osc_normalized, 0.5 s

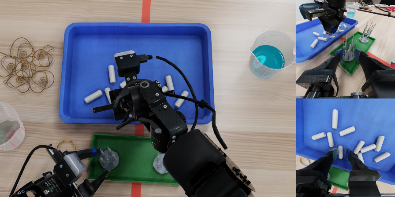R 338 24 25, 28 21 -94, 34 -93 -11, 20. L 207 58 44, 62 -71 -32, -75 -66 1, 30. Camera 53 -39 900, 32 2 -95, 7 -100 0

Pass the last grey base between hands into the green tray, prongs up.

[0.004, 0.002, -0.024, 0.000, 0.000, 0.003, 0.60, -0.001, 0.001, -0.016, 0.007, 0.003, 0.003, 0.48]
